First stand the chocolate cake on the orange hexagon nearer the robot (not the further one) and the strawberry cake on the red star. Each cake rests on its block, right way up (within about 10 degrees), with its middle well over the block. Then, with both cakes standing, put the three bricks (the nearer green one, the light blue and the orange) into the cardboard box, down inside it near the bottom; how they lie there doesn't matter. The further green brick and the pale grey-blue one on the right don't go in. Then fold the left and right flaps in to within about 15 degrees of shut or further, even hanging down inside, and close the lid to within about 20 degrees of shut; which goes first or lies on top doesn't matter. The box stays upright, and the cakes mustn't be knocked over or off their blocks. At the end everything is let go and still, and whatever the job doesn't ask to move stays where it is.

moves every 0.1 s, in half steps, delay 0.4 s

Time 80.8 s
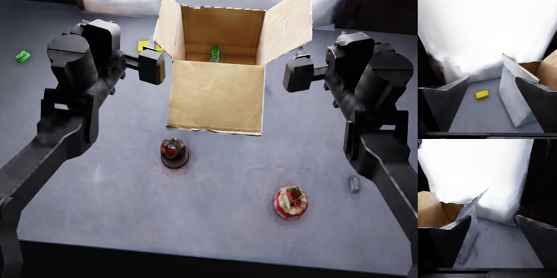C568 R548634355480523595598501520086 L464638362531527591595500468086

R473502505488500499500 L526502500485498506500
R475498503488500499500 L527502498483500505500
R475502503487500497500 L526506500483500505500
R475500503488500499500 L524508501483500505500
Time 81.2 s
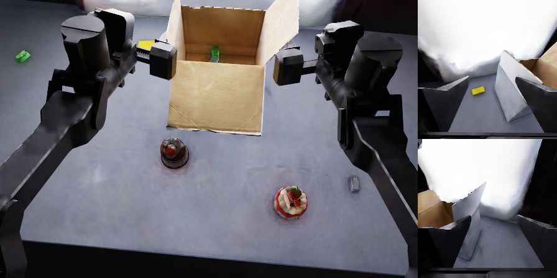C568 R544633356481530593598501520086 L468637362530537588595500468086

R473504505488500499500 L523514500483500505500
R473504505488500499500 L520514501486500504500
R473506505487500497500 L519518502488500503500
R476506504487502497500 L513524503488500503500
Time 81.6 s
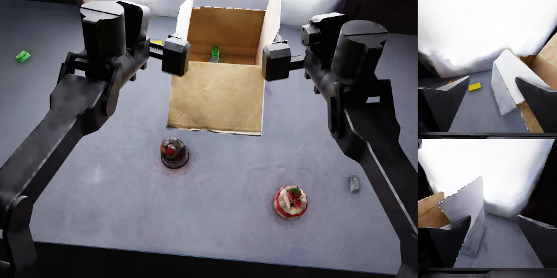C568 R539633356482538591598501520086 L473638362528547584595500468086

R476512504487500497500 L512526501490500503500
R476512504488500499500 L508526503493498502500
R486508502494500498500 L504518501
R489510501496500499500 L497500495
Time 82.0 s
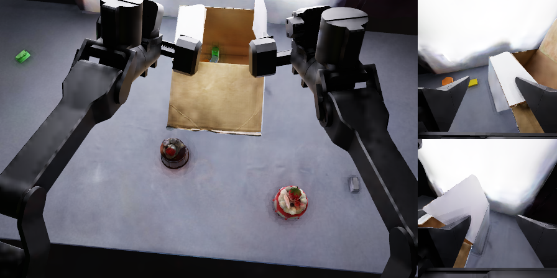C568 R533633357482547587598501520086 L478642362527557578595500468086

R488512503493500499500 L492490491
R489512504493500499500 L492488491
R490512503494500498500 L492490491
R492514504496500499500 L493492489
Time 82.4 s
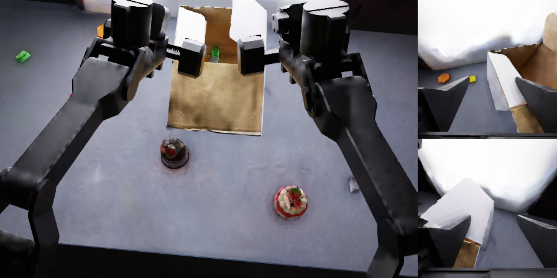C568 R529635358483551584598501520086 L479645362525559576595500468086

R493514502496500499500 L492490491
R494514501496500499500 L495492493
R496512502 L495494493
R498512503496502499500 L494494495
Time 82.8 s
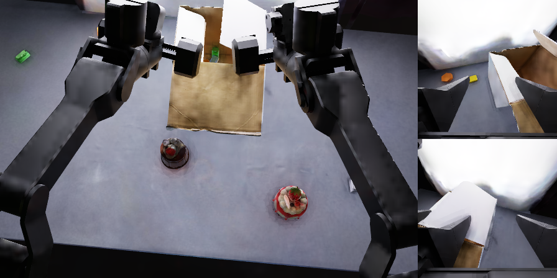C568 R527637358483555582598500520086 L477642361525559577595500469086

R498512503 L495494493
R497512500 L495494493
R496510499 L495496493
R499510502497500500500 L497496495
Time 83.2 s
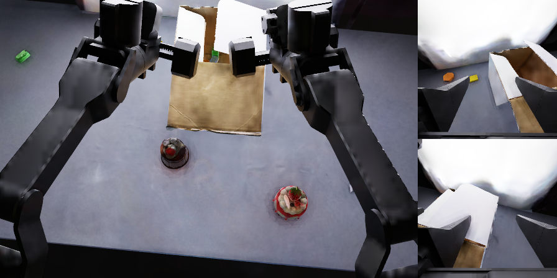C568 R526639358483557581598500520086 L476641360525559577595500469086

R497510500 L497494495
R497510500 L494494495
R497512500 L497494495
R499512502 L498494493
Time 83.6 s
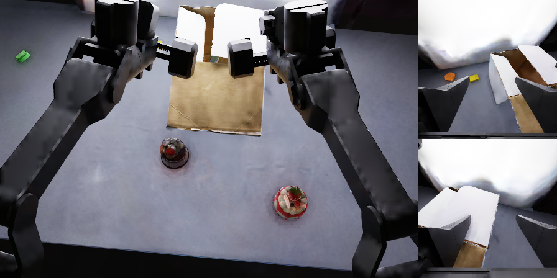C568 R526641359484558580598500519086 L475639359525559577595500469086

R499514502497500500500 L495494493
R500512500 L495492493
R500506500 L497498498
L498502499
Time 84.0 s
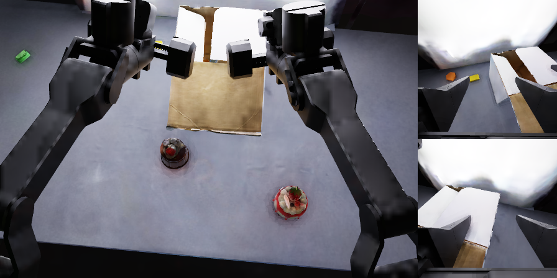C568 R525642359484558580598501519086 L474638358525559577595500469086

hold
hold
hold
hold
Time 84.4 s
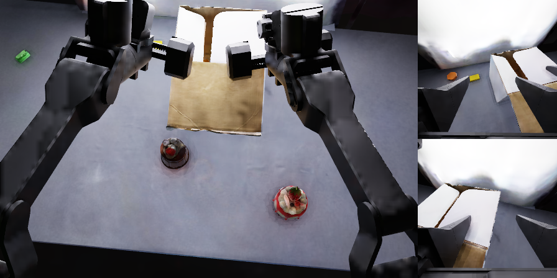C568 R525644359484559579598501519086 L474637357525559577595500469086

hold
R505496497
R522482482498502499500
R541462464498506499500
R560444443497510500500
R574436423497512500500
R582436406497514500500
R581436391498514499500
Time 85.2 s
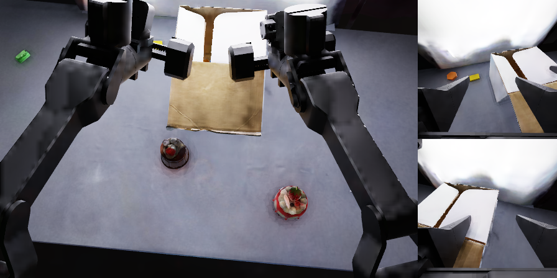C568 R528642356485560579598501518086 L474637357525559576595500469086

R580442380497516500500
R575454373497516500500
R566466374499516502500
R555476378499514502500
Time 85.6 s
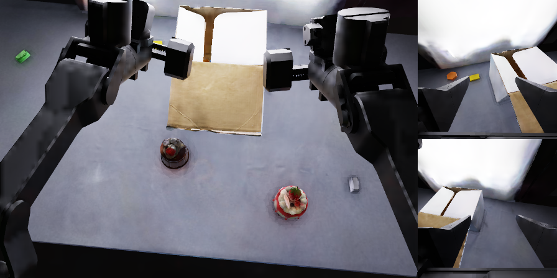C568 R543629341492561579600501509086 L474637357525559576595500469086

R544488389497512500500
R532494408497510500500
R521498432497508500500
R512498459
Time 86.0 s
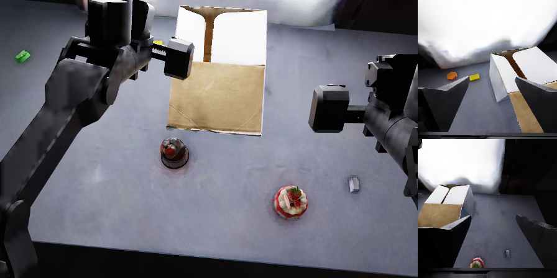C568 R559618313501562579600502497086 L474637357525559576595500469086

R506500482
R502500497
hold
hold
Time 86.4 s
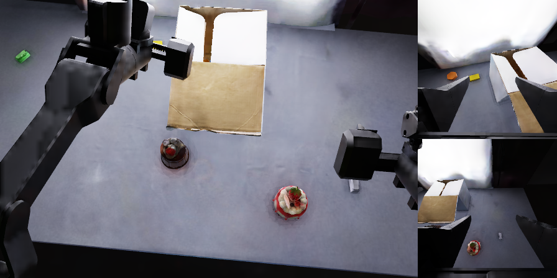C568 R563617299505563577600502492086 L474637357525559576595500469086

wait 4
L504500495
L511498486502502501500
L522498472506504502500
L532496456509504502500
L539498441510502500500
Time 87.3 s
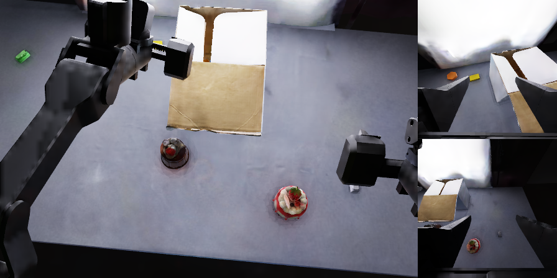C568 R564617298506563577600502491086 L474637357525559576595500469086

L543498429511504499500
L542502418512504497500
L540504407512504497500
L534510399514504496500
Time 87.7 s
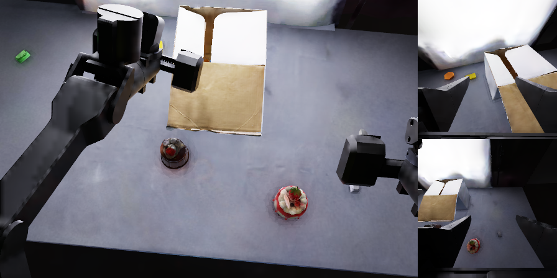C568 R564617298506563577600502491086 L479637350527557578594502466086

L527514394515506494500
L517518394515506494500
L508524397513506493500
L501528402512504491500
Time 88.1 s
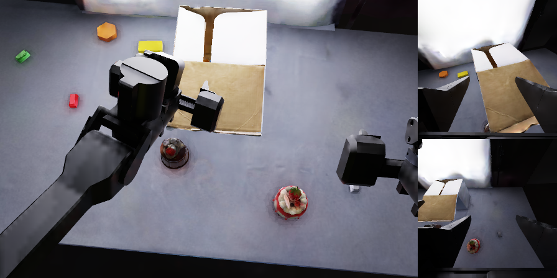C568 R564617298506563577600502491086 L488637333530549582593504464086

L495530409512504491500
L489528420510504490500
L486526430509504492500
L486522443507502495500
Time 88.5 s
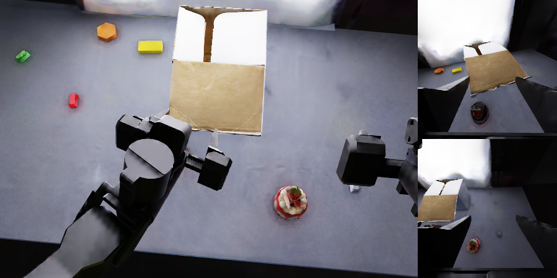C568 R564617298506563577600502491086 L491640312536539585592503460086

L488518460504500495500
L493510479
L496504492
hold
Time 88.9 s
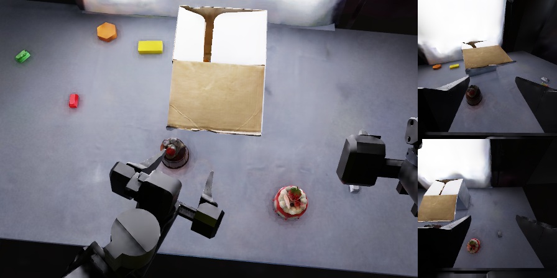C568 R564617298506563577600502491086 L489645296540531586590501457086

hold
hold
hold
L505502507
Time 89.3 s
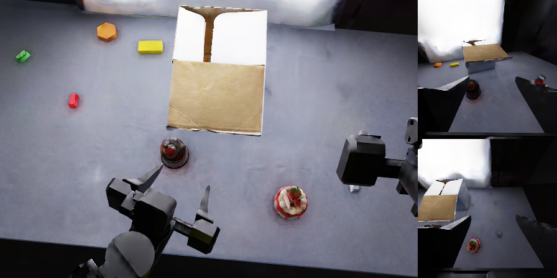C568 R564617298506563577600502491086 L488647292541529587590500457086

L523510523
L539522541
L550536552501502498500
L551548555
L541548548
L526534531
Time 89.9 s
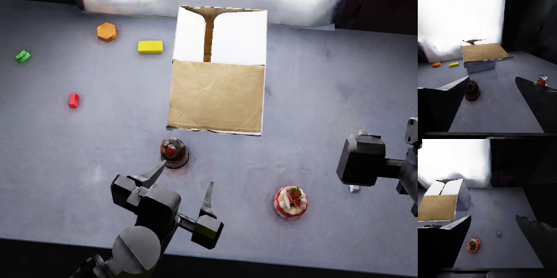C568 R564617298506563577600502491086 L491649295540529587591500458086

L512516514
L503504502
hold
hold
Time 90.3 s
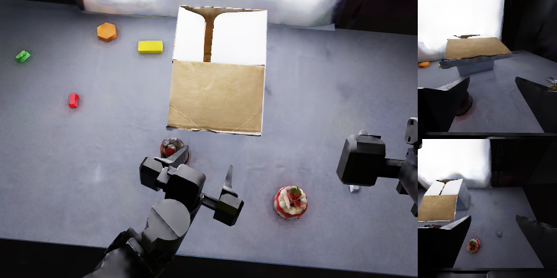C568 R564617298506563577600502491086 L499658304541529587590499457086

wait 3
L503502512500498500500
L504504524500496500500
L504502521
L502498520500496500500
L501494524
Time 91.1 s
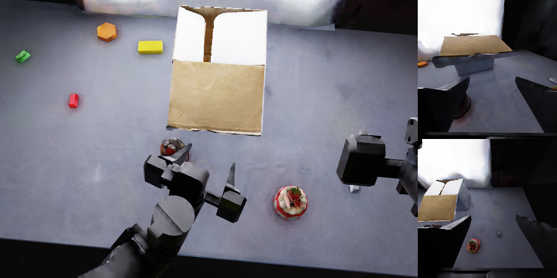C568 R564617298506563577600502491086 L500659306541529587591500458086

L503492528500496500500
L505490527500496500500
L503486522503496500500
L501482518507496498500
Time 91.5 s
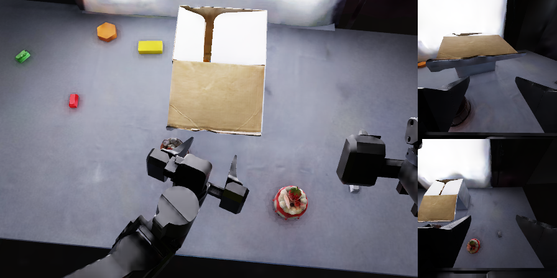C568 R564617298506563577600502491086 L501659311539529588592500460086

L502478514508498496500
L501472511511500496500
L501472508511500496500
L501472508512500494500
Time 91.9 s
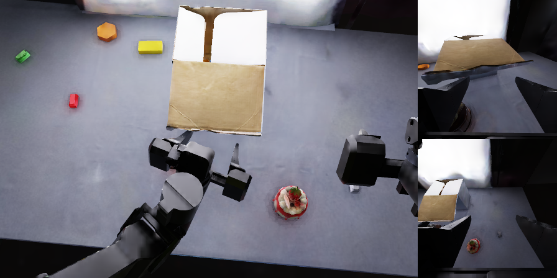C568 R564617298506563577600502491086 L501657315537527589592500462086

L499472507512500494500
L502470507511500496500
L501476506508500496500
L501474508508498496500
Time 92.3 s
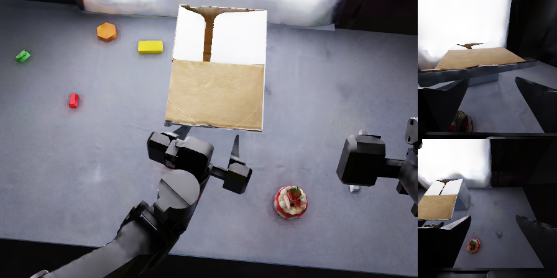C568 R564617298506563577600502491086 L501652317537520591593500462086

L500474513
L502474514
L500474516
L503474515500498500500
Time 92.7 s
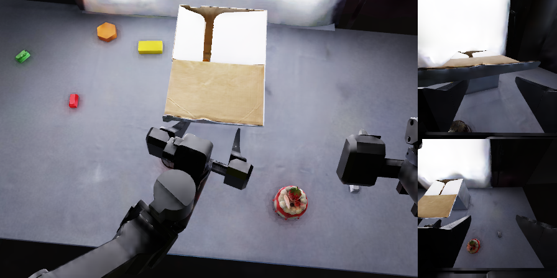C568 R564617298506563577600502491086 L501647318537512592593500463086

L504476518
L501476518501496498500
L501478518
L504480518
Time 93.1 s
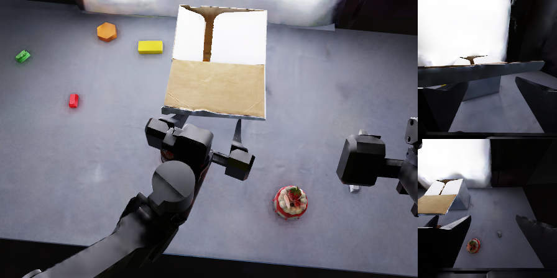C568 R563617298506563577600502491086 L502642321537512592593500463086

L504482521500498500500
L501482524500496500500
L503484522
L501484524500496500500
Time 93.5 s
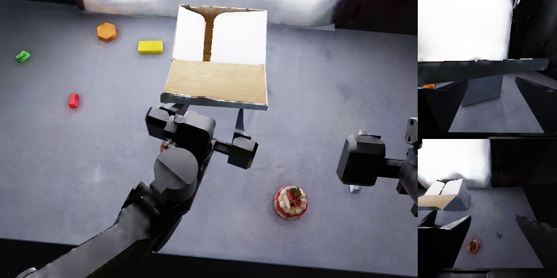C568 R563617298506563577600502491086 L502638325535511593594500465086

L503486525
L502488527500496500500
L505490527497496500500
L503492528
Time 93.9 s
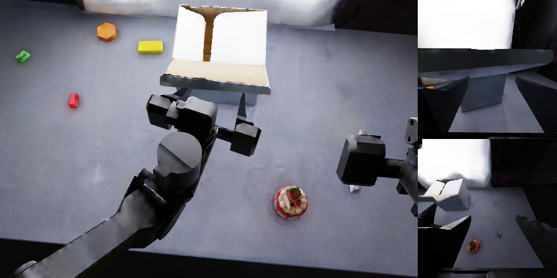C568 R563617298506563577600502491086 L503634330533511594594500467086

L502492527494496501500
L500492528494496501500
L503494528493496502500
L503494528493496502500
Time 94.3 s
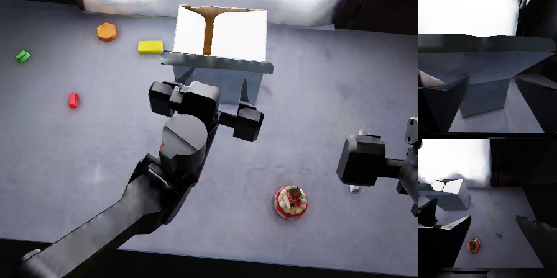C568 R563617298506563577600502491086 L503633334531512594595500469086

L503494528493496502500
L500496528493496502500
L502500527492496501500
L502500530492496501500
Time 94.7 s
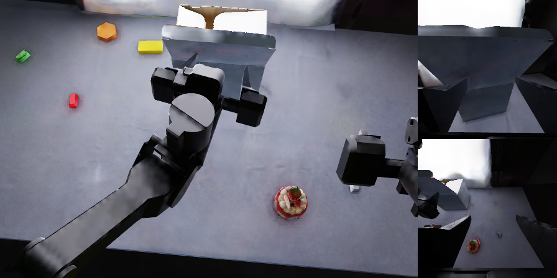C568 R563617298506563577600502491086 L504632340529517594596500471086

L503502528490496503500
L503504528489496504500
L503506528488496503500
L502506527489496501500
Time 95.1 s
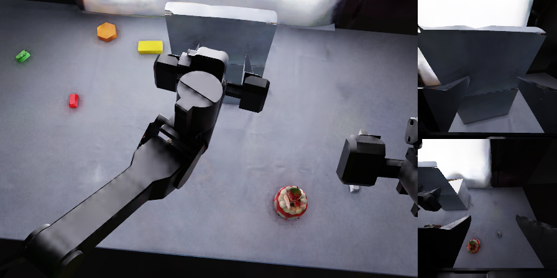C568 R563617298506563577600502491086 L504631345526522594596500473086

L500508526489496501500
L501510524488498503500
L502506517490498503500
L502506514492500501500
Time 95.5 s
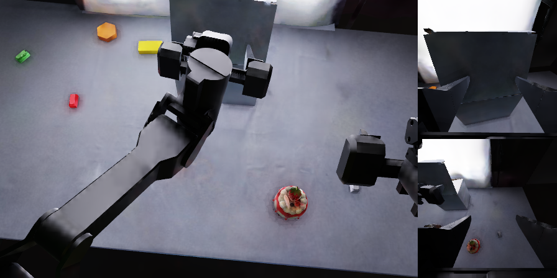C568 R563617298506563577600502491086 L505632351523530593597501476086

L502510514492500501500
L503510512490500503500
L501510511492500501500
L501510511492500501500
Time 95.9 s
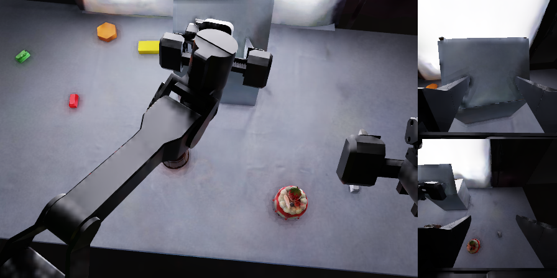C568 R563617298506563577600502491086 L505634355521537590597501478086

L500510510493500502500
L501510508493500502500
L499508507
L501510506496500502500
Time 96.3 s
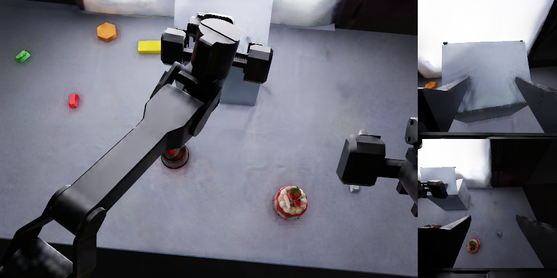C568 R563617298506563577600502491086 L505636357520543588597500478086

L501510506494498501500
L501506506
L501506506496500499500
L500506503
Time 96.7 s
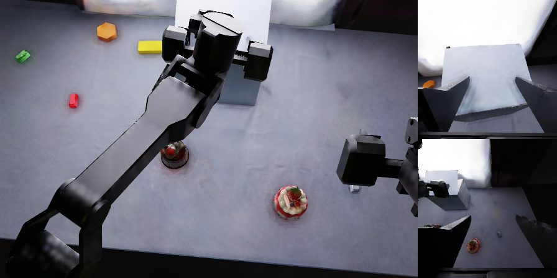C568 R563617298506563577600502491086 L505638359520547586597501477086

L499504504497500500500
L499508504496500502500
L501508506496500502500
L502510504494500501500
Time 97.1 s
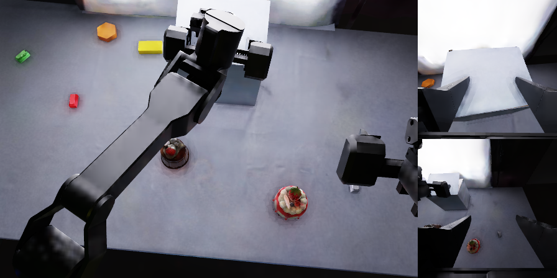C568 R563617298506563577600502491086 L506640359519549585597500478086

L501508506
L499506504497500500500
hold
hold
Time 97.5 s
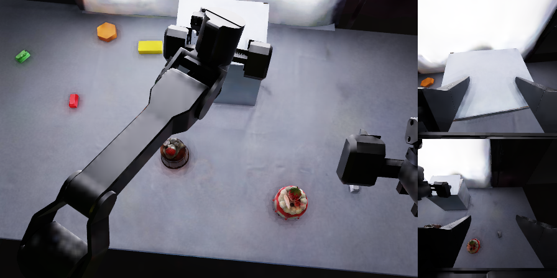C568 R563617298506563577600502491086 L506641360519552583597501477086

hold
hold
hold
hold
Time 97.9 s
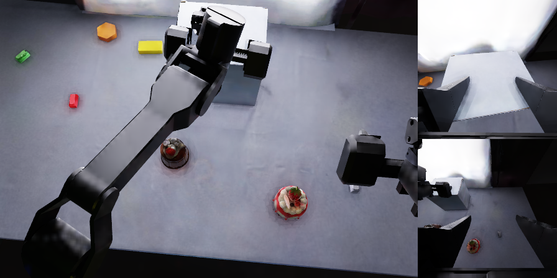C568 R563617298506563577600502491086 L506643361519554582597500477086

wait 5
L492494497
L469482491497498500500
L435464482496496502500
L400448469495494503500
L379440453493494505500
L366440435492492504500
L359444417492492504500
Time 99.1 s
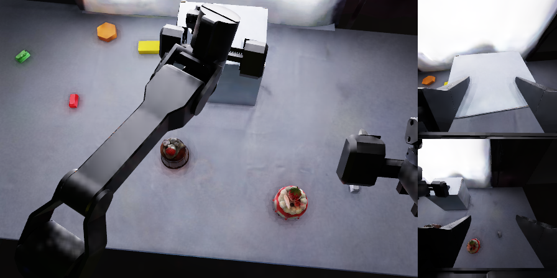C568 R563617298506563577600502491086 L502640360518554582598500478086

L362452401492492504500
L369464389490492503500
L384476383492492501500
L400490385492492501500
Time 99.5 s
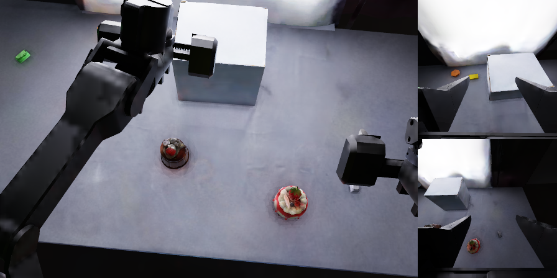C568 R563617298506563577600502491086 L477628349513559580599502483086

L421498394493494499500
L438504408494494501500
L459508429
L478508457
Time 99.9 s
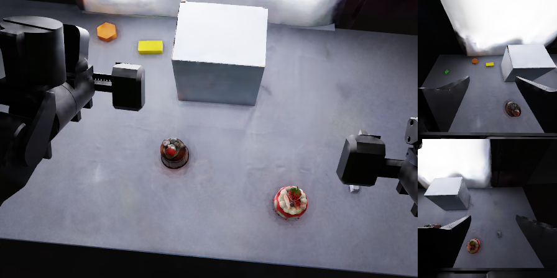C568 R563617298506563577600502491086 L449620324507564577599502490086

L491502483
L498500496
hold
hold
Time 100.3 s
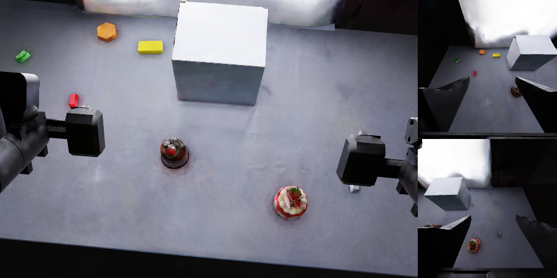C568 R563617298506563577600502491086 L440620311505565575600502492086

hold
hold
hold
hold
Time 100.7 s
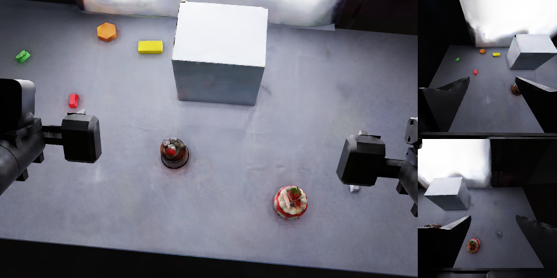C568 R563617298506563577600502491086 L440620309505565575600502492086

hold
hold
hold
hold
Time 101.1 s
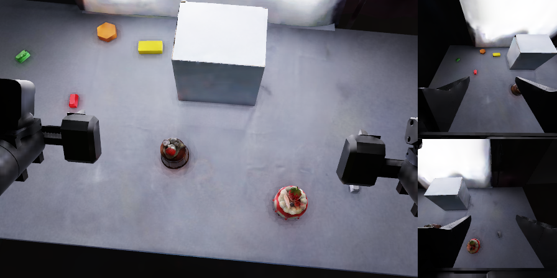C568 R563617298506563577600502491086 L440620309505565576600502492086

hold
hold
hold
hold
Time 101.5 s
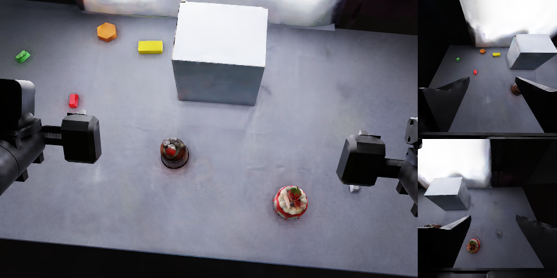C568 R563617298506563577600502491086 L440620309505565575600502492086

done
